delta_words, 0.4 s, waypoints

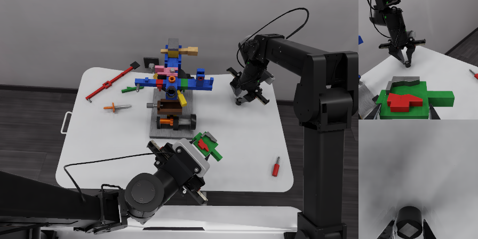R 236 676 457, -1 100 -1, 60 -1 -80, 23. L 60 499 194, 67 19 71, 69 18 -70, 44. Camera 700, 3 88 48, 100 -3 0

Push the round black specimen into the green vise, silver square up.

R up 44 tipaway 0 close 23 L right 0 close 44
